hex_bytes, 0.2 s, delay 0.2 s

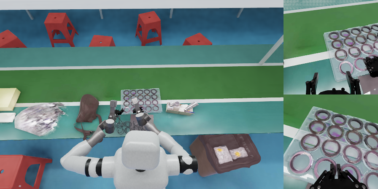R -33 1332 696, -18 68 71, 95 -9 31, 7. L -188 1246 642, 12 57 81, 99 0 -15, 69. Camera 1359, 1 85 53, 100 -1 0

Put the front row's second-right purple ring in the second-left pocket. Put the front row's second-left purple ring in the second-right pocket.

8048027FF800800800B9B800800800800800800000
